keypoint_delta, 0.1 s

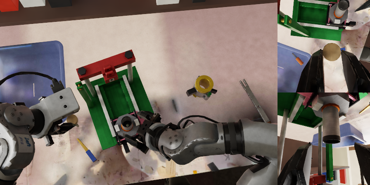R -14 761 133, -57 72 39, -57 -1 -82, 56. L -153 674 129, 44 88 20, 46 -3 -89, 23. Camera 899, 0 96 27, 100 0 0

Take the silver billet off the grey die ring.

R500503499497499497503500503 L500500500489501521511499479
